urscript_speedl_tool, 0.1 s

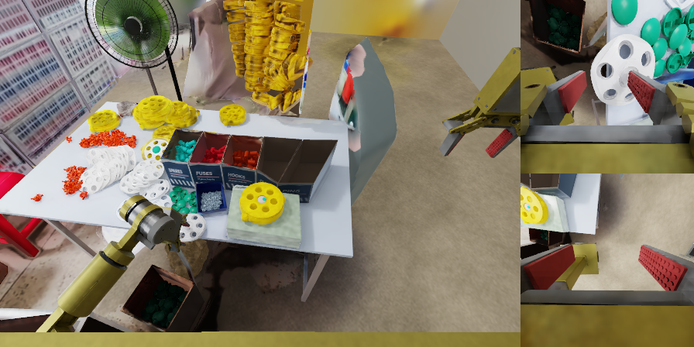R 424 354 366, -1 100 -1, 100 1 -4, 83. L -264 798 411, 4 95 31, 10 -31 95, 59. Base. Camera 831, 0 75 66, 100 -1 0

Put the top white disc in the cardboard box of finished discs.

speedl(in_tool([0.000, 0.000, 0.000, 0.00, 0.00, 0.00]), a=5) # right
rq_move(0) # right
speedl(in_tool([-0.001, -0.001, 0.008, 0.00, 0.00, 0.00]), a=5) # left
rq_move(75) # left
set_base([0.000, 0.000, 0.00])
